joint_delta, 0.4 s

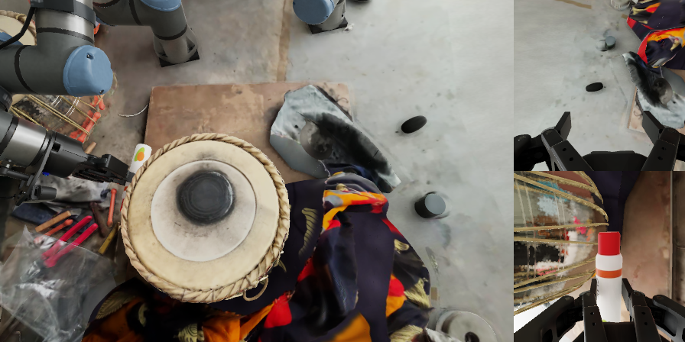R joints -107 -104 -103 -59 125 4, 542 -428 195, 22 53 -82, -28 -77 -57, 33. L joints -44 -54 -111 -84 71 41, 376 349 425, 47 2 -88, 1 -100 -1, 88. Camera 795 -213 755, -33 10 -94, 27 96 1

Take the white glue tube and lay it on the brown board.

R541721300553544622467
